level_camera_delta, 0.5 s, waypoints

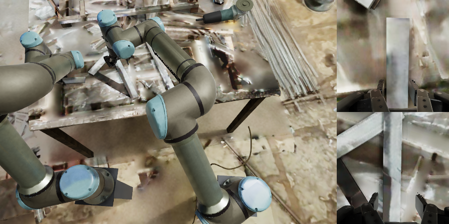R -234 945 657, 0 100 0, 89 0 46, 63. L -549 1003 602, 0 100 0, 6 0 -100, 44. Camera 1017, 1 92 39, 100 -1 0

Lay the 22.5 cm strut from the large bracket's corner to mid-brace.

R621407484500500500501 L519466502500500500456
